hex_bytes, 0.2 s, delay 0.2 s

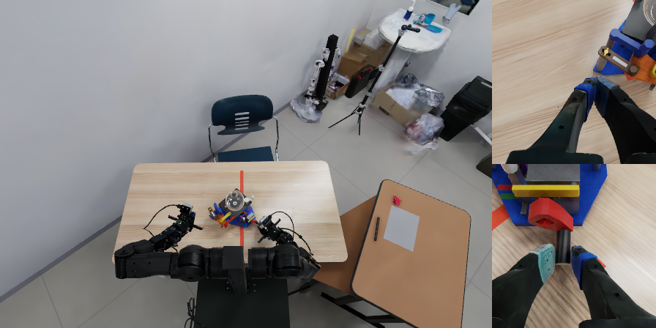R 60 1331 448, -59 56 58, 70 1 71, 13. L -254 1151 440, 26 64 73, 94 1 -34, 0. Camera 1359, -1 85 53, 100 1 0

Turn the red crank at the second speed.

81378D81981C8117F5DF2800800800800800800FFF
